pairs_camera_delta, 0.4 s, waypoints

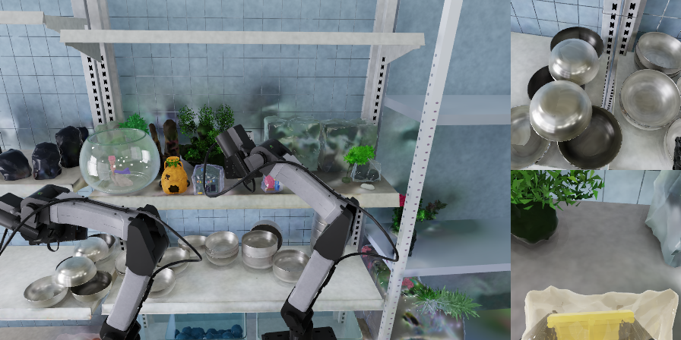R -37 -12 1060, -7 -2 100, 100 -5 7, 31. L -515 164 985, -12 19 98, 99 -8 14, 94. Camera 833, 1 -92 -38

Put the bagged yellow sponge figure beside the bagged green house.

R: position x=+2 y=+35 z=+9 rotation rx=+2.7 ry=+7.7 rz=+3.8 grip=-6 | L: position x=+0 y=+0 z=+0 rotation rx=+0.0 ry=+0.0 rz=+0.0 grip=+1
